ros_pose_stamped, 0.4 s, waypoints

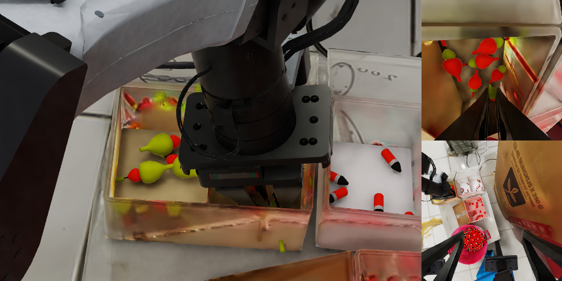R 279 -181 306, 45 -2 -89, -1 -100 1, 98. L 440 43 28, 0 -26 -96, 21 -94 26, 14. Camera 0 -3 703, 57 13 -81, 30 -95 6
right_pose: {position: {x: 0.2787, y: -0.1810, z: 0.3058}, orientation: {x: 0.972, y: -0.004, z: 0.233, w: 0.008}}
right_gripper: {position: 0.0982}
left_pose: {position: {x: 0.4399, y: 0.0427, z: 0.0285}, orientation: {x: 0.985, y: 0.106, z: -0.017, w: 0.132}}
left_gripper: {position: 0.0136}

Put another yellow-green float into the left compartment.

right_pose: {position: {x: 0.2786, y: -0.1811, z: 0.3059}, orientation: {x: 0.972, y: -0.004, z: 0.233, w: 0.008}}
left_pose: {position: {x: 0.4451, y: 0.0410, z: 0.0325}, orientation: {x: 0.985, y: 0.104, z: -0.004, w: 0.137}}
left_gripper: {position: 0.0113}
